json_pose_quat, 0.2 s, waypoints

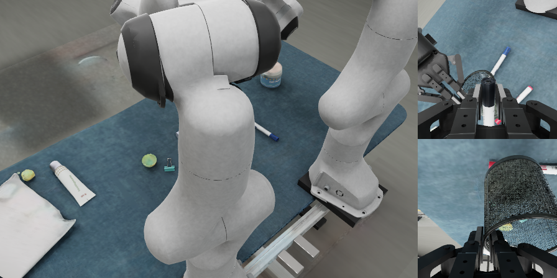R 433 -195 163, 18 71 -68, -98 17 -9, 7. L 390 -88 288, -30 -60 -74, -58 73 -36, 15. Camera -274 504 963, 51 -45 -74, -66 -75 0
{"right": {"position": [0.433, -0.195, 0.163], "rotation": [0.332, -0.603, 0.689, 0.227], "gripper": 0.007}, "left": {"position": [0.390, -0.088, 0.288], "rotation": [0.243, 0.250, -0.898, 0.268], "gripper": 0.015}}

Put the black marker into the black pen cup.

{"right": {"rotation": [0.333, -0.603, 0.688, 0.227], "gripper": 0.000}, "left": {"position": [0.382, -0.116, 0.303], "rotation": [0.285, 0.303, -0.859, 0.298], "gripper": 0.000}}
